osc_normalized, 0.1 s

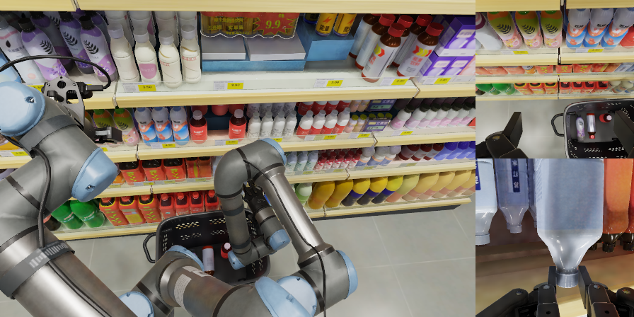R 508 -157 -411, 94 35 -4, -35 94 -1, 23. L 376 265 48, 49 0 -87, 0 -100 0, 87. Camera -80 5 619, 55 -12 -82, -11 -99 7

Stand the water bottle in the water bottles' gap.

[0.022, -0.009, 0.010, -0.011, 0.037, -0.012, 1.00, 0.000, 0.000, 0.000, 0.000, 0.000, 0.000, -0.99]
